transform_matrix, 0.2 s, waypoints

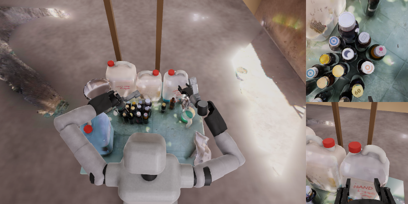R 608 -215 336, 88 32 -35, 34 -94 0, 49. L 485 175 151, 15 -20 -97, -81 -58 0, 43. Camera -166 -13 1310, 55 0 -84, 2 -100 1
right matrix: 0.324 0.345 0.881 0.608 0.123 -0.939 0.322 -0.215 0.938 0.004 -0.347 0.336; gripper: 0.049
left matrix: 0.565 -0.812 0.145 0.485 -0.788 -0.584 -0.197 0.175 0.245 -0.003 -0.970 0.151; gripper: 0.043

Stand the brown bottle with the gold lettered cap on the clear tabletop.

right matrix: 0.326 0.345 0.880 0.608 0.124 -0.939 0.321 -0.215 0.937 0.005 -0.349 0.336; gripper: 0.050
left matrix: 0.564 -0.813 0.143 0.494 -0.789 -0.582 -0.197 0.165 0.243 -0.001 -0.970 0.139; gripper: 0.044
